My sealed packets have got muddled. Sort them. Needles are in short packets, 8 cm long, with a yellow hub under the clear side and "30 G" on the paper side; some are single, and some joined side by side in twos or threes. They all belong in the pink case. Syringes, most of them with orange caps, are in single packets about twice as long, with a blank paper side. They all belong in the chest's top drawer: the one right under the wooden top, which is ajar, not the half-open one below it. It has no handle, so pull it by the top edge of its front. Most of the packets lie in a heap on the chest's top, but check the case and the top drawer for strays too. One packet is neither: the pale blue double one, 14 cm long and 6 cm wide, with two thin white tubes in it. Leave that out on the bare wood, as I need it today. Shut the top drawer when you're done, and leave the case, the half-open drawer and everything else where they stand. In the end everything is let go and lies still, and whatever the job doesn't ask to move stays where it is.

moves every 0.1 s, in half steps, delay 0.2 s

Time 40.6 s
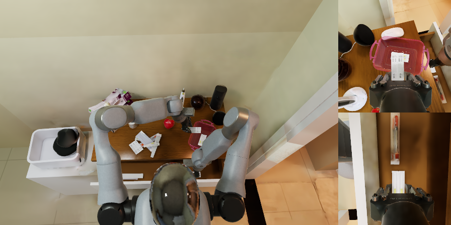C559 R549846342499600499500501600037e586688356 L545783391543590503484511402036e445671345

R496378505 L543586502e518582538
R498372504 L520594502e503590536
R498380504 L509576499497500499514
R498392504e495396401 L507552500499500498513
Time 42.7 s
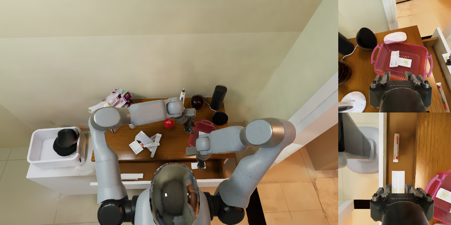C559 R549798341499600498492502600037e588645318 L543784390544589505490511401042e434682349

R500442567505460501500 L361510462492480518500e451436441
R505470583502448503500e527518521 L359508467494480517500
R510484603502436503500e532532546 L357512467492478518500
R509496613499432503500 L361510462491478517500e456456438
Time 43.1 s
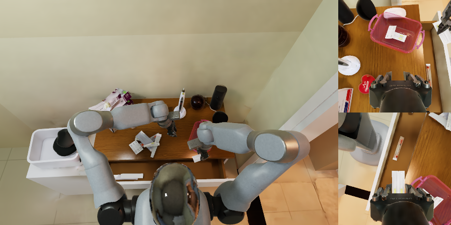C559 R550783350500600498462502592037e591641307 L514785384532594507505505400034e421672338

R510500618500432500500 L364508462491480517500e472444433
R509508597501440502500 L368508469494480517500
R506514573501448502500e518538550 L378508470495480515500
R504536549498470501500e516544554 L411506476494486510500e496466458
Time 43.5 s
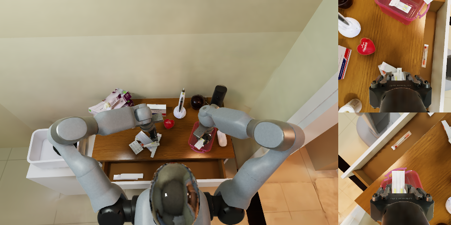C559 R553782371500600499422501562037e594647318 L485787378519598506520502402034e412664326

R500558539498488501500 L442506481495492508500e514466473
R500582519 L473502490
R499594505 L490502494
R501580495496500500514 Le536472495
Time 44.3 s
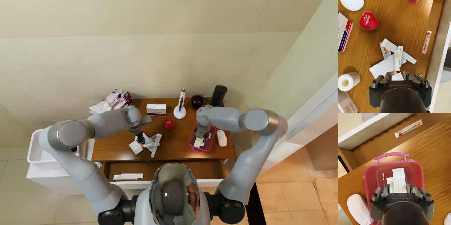C559 R554804382500600499411501546048e595662337 L469788374512599504528501404034e416653318

hold
hold
hold
hold
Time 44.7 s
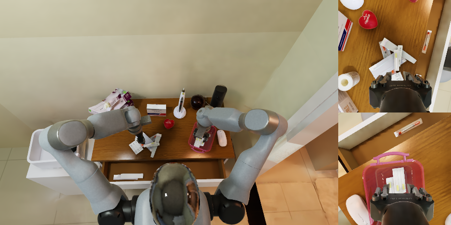C559 R554805382500600499411500546049e596663337 L469788374511599504528500404034e416653318

hold
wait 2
R500470500 L500524500500498500495
R500442500 L500548500500496500495
R505410497 L501572495e533514541
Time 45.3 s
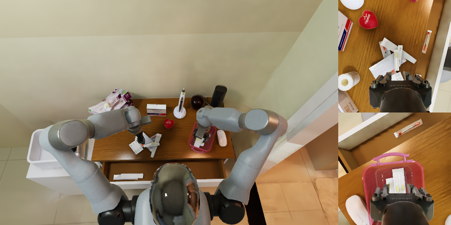C559 R554804381500600498411501545049e596662336 L469789374512599504529501404033e418653319

R510394485 L502582496e546516550
R518426471501514509494e562480428 L499566498
R525468460500528516494e586504433 L499544498
R548506420496544525488 L502522503502498499494e524500513
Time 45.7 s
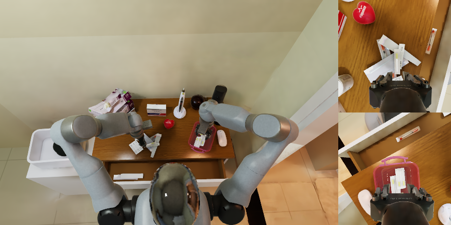C559 R555787379499600498412500547048e601656325 L469802374512599504530501405029e423656326

R564520392498552532488 L501512502500498500494e528494509
R572530371497558534488 L498504501501500502488
R567530367495558535488 L499502503500500500488
R564530369496558537488e570564281 L500502500500500500488
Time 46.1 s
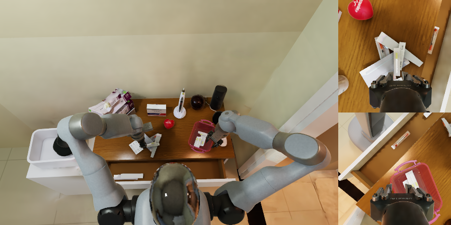C559 R567788364481598502433486573035e622661304 L470807374511599504531501405023e426658329

R564528373497560539488e492494307 L498500501500500500490
R570528375499564538488e444448343 L500500500500500500494
R578528370496566537489e426436376 L500502500500500500494e512496500
R563522395496554528491e443456420 L500482500500500500494e512484488
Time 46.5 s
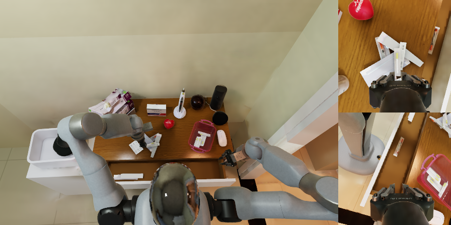C559 R580793342461591511468476592019e634668269 L469807374511599504531501405017e427657329

R545516427496538516493e466478455 L498462501500500500504
R519508470499516505495 L499434503
R507504491500504500495 L500416500
R501500502 L500428504
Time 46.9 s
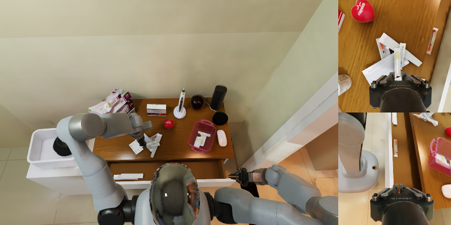C559 R590797325451584523502475597003e625660254 L469801374512599504531500405017e428654326

L502448503
L501476502
R500500500500500500504 L502490503e512492493
Le511494498
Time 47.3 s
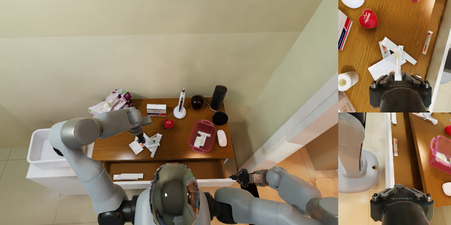C559 R591797324451584523503475597000e625660254 L469789374512599504531500405017e427648318

hold
hold
hold
L527494507501504497500
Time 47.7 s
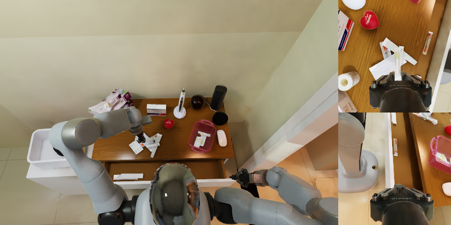C559 R591797324452584523503475597000e625660254 L469788374512599504531501405017e429647317

L553490515503510493500
L598480528504516488500
L626476536507520484500
L644478542509524483500
L641484542509524483500e514538555
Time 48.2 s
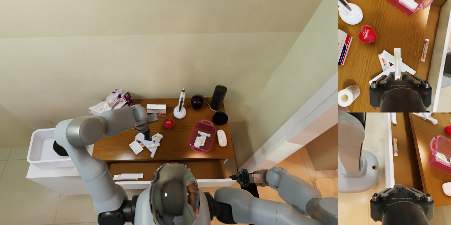C559 R591797324452584523503475597000e625660254 L484786377518598505523501403017e432648320

L644490542508524482500e508552565
L645494544507522480500
L647496543508522482500
L645496544508522482500e534566566
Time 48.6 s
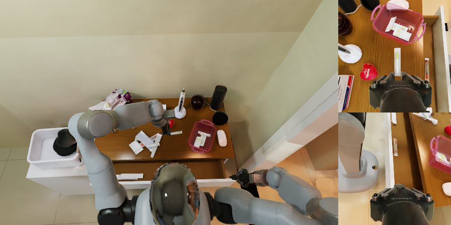C559 R591797324452584523503475597000e625660254 L513783385531595506506504400017e437656331

L642496543508524482500e527580568
L645496544507522480500
L625520537507518484500
L597546533506512487500e533594552
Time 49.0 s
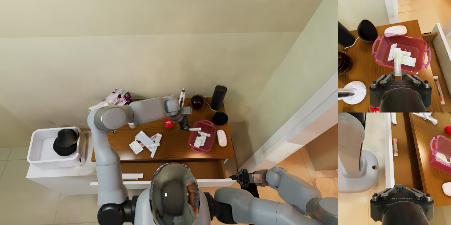C559 R591797324452584523503475597000e625660254 L542783392543590504489510401017e445669344

L553576519503506493500e505606551
L530592508
L514578503499498498514
L510558501500500500513e495562519
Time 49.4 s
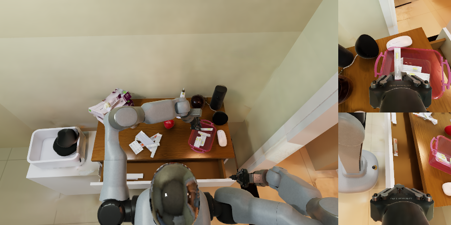C559 R591797324452584523503475597000e625660254 L559795397550587503482514403017e452686353

L505526504500500500510e488544512
L504506500
L502496503
hold
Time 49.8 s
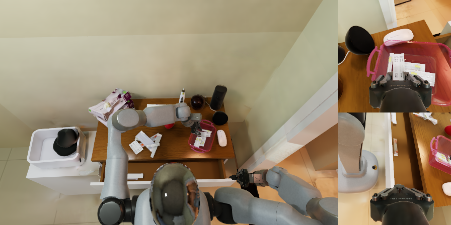C559 R591797324452584523503475597000e625660254 L560805397550587503481514403029e452696356

hold
hold
hold
hold
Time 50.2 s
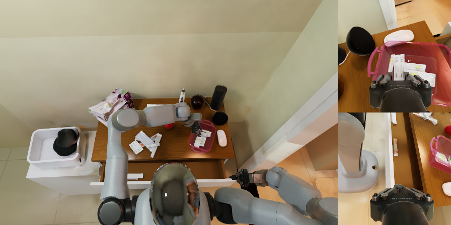C559 R591797324452584523503475597000e625660254 L560805397550587503482514403029e452696356

hold
L497476499
L496452500
L486414499
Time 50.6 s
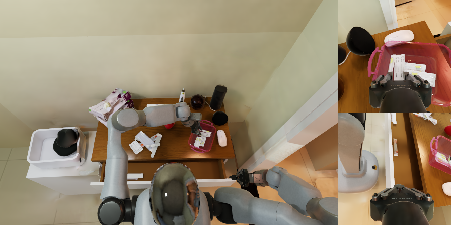C559 R591797324452584523503475597000e625660254 L560804397550587503482513403029e451695356

L474394492e449454481
L439418483498494508500e437454477
L410456470496486516500
L387490458494486522500
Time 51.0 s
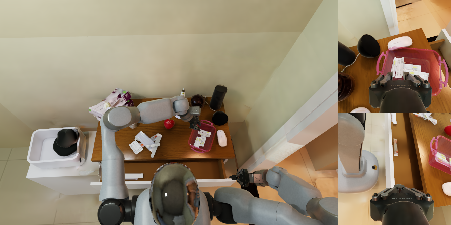C559 R591797324452584523503475597000e625660254 L555788397549587504483513402029e445687353

L375504454494486525500
L367512453494484525500e456438454
L372508453494484522500e465432449
L367508456494484525500
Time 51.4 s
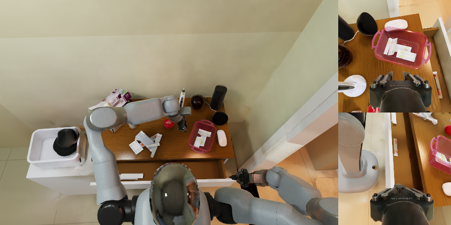C559 R591797324452584523503475597000e625660254 L531785391535594505494507400029e433677346

L367510456494484525500
L368508455493484523500
L368508458494484525500e505428439
L377506462494484522500e516434444
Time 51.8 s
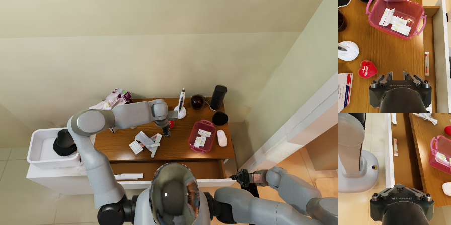C559 R591797324452584523503475597000e625660254 L504786383518598504506503400029e426666336

L388506464496486521500
L418506472496490516500
L447504481496494509500e523470477
L473502490e525476483
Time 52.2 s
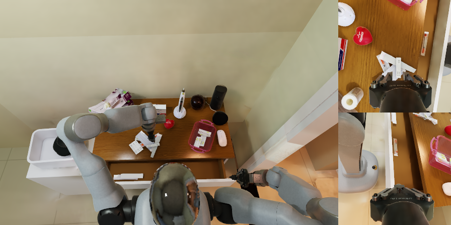C559 R591797324452584523503475597000e625660254 L480787376503600502517501401029e426655326

L488500496
hold
hold
hold
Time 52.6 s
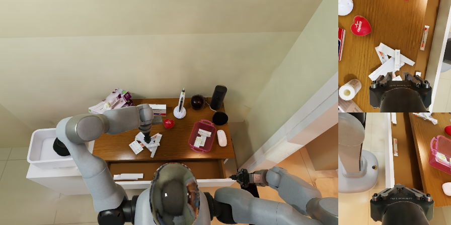C559 R591797324452584523503475597000e625660254 L475787374500600500519500402029e429652324

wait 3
L507524500501502502500
L513548502501504502500
L516576495497506499500e546522542
L515586498e549528548
L500568500
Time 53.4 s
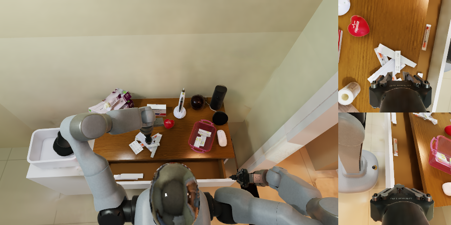C559 R591797324452584523503475597000e625660254 L477794374500600501517501401029e431654328

L498546501
L501524502500500500494
L502514499500500500494e517502506
L501504502500500500488e516496500
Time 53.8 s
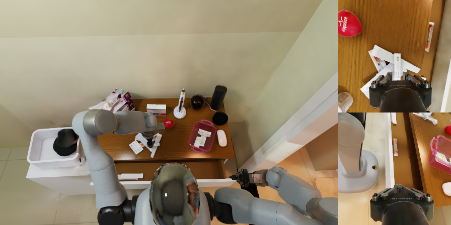C559 R591797324452584523503475597000e625660254 L478806374500600501515501401029e437659334

L497500502501500502488
L499500503500500500488
L500500500500500500490
L500500500500500500494
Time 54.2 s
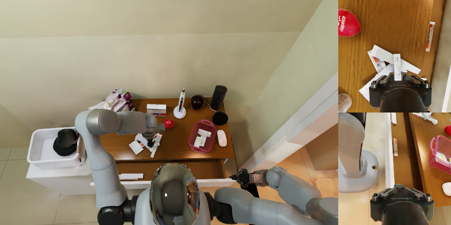C559 R591797324452584523503475597000e625660254 L478807374500600501515501401018e439659335

L500482500500500500494
L500462500500500500494
L499432503500500500504
L500412500
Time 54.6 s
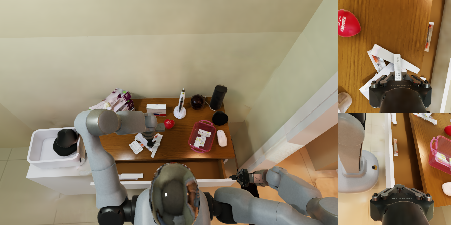C559 R591797324452584523503475597000e625660254 L478805374500600500516500401018e439657333

L502426503
L502448503
L501476502e509484480
L502490503e511490491
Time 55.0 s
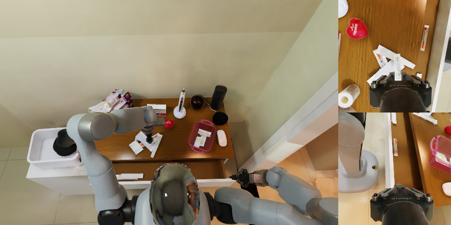C559 R591797324452584523503475597000e625660254 L478791374500600500515500401018e438650325

hold
hold
hold
hold
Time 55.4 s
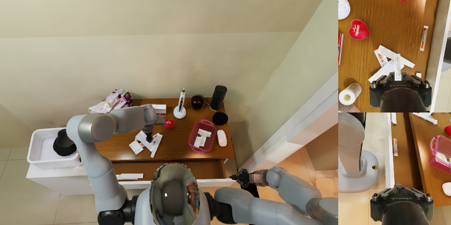C559 R591797324452584523503475597000e625660254 L478789374500600500515500401018e439648323

L525494504503512498500
L551488504504522495500
L595478506507538491500
L622472513509548488500
L634478513508554486500e509524532
L627486513509554488500e495538547
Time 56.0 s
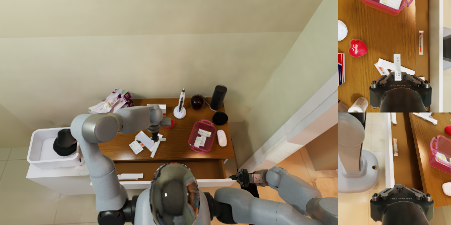C559 R591797324452584523503475597000e625660254 L492785375505600503495504400018e443649324

L635492512509554483500
L644496512509558483500
L643498513510558485500e527560561
L642498516510556485500e519574568
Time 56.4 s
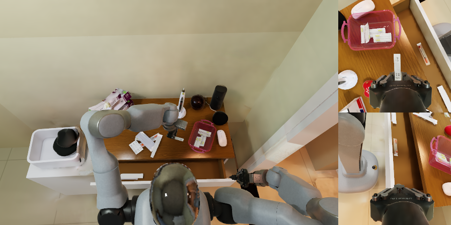C559 R591797324452584523503475597000e625660254 L519783377516598506456512411018e446655332

L629500514509552483500
L612502512510550485500
L581524510507532491500e516576551
L559546509501514495500e499602561
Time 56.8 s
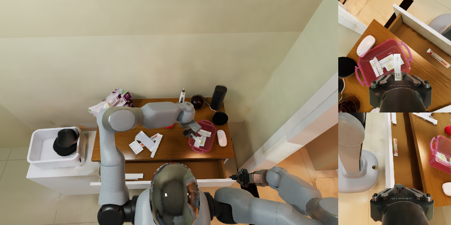C559 R591797324452584523503475597000e625660254 L546784379528596503425524438018e453667342

L538574501498504497500
L520588502
L511574498499498498514e497580530
L508552498497498499513e493566523
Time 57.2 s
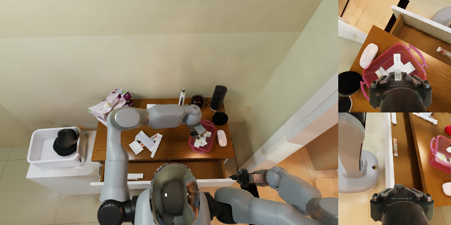C559 R591797324452584523503475597000e625660254 L556795381531595503420527447018e455683352

L505522501499500498510
L504506502
L502498503
hold
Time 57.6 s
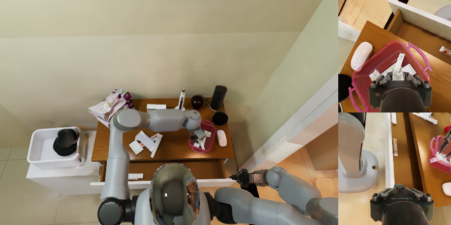C559 R591797324452584523503475597000e625660254 L557804380531595502420527447029e455693356

hold
L498474501
L497448499
L489414502e464478494
L478398502e453478491
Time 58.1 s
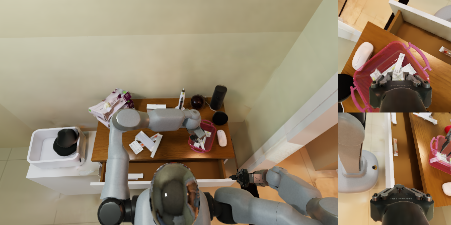C559 R591797324452584523503475597000e625660254 L557801381531595502420527447030e453692355

L462424502501510502509
L449460500504522507509
L409492500505536513507
L377504504506546518500e430500488
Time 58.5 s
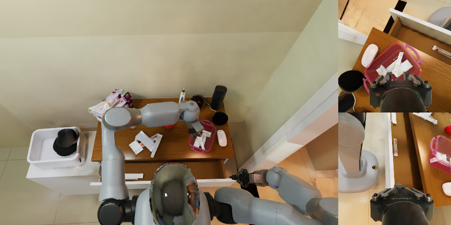C559 R591797324452584523503475597000e625660254 L551785381530595501417527452035e445687353

L359512505507546519500e419506485
L366512498506548518500
L365512496506550518500
L364512502506548518500
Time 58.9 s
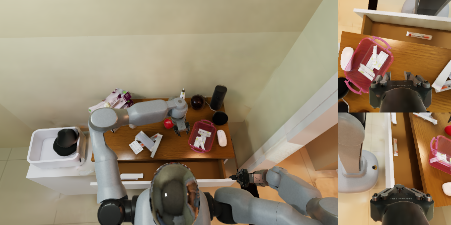C559 R591797324452584523503475597000e625660254 L526786382518598498403517483039e432686350

L372512500506544518500
L383510500505540516500
L416506496503530510500
L445504498501520506500
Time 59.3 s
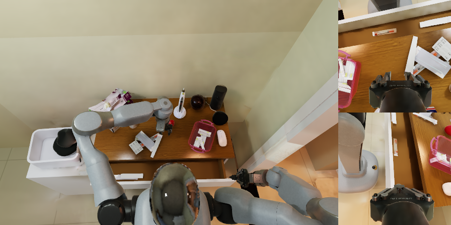C559 R591797324452584523503475597000e625660254 L498788383505600499402505518039e418685345

L476502495502510503500
L493500497
hold
hold
